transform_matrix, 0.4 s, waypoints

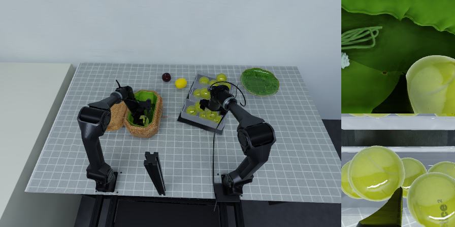R 351 -221 118, 21 -8 -98, -33 -94 0, 77. L 314 161 44, -22 -28 -94, -97 -8 25, 62. Camera -166 -21 934, 52 2 -86, 3 -100 -1
right matrix: 0.920 -0.335 0.206 0.351 -0.326 -0.942 -0.078 -0.221 0.220 0.005 -0.975 0.118; gripper: 0.077
left matrix: 0.140 -0.966 -0.219 0.314 -0.958 -0.076 -0.276 0.161 0.250 0.248 -0.936 0.044; gripper: 0.062

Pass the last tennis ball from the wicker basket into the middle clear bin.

right matrix: 0.948 -0.234 0.217 0.372 -0.300 -0.887 0.351 -0.135 0.110 -0.398 -0.911 0.200; gripper: 0.092
left matrix: 0.149 -0.969 -0.196 0.322 -0.955 -0.089 -0.284 0.168 0.258 0.230 -0.938 0.070; gripper: 0.030
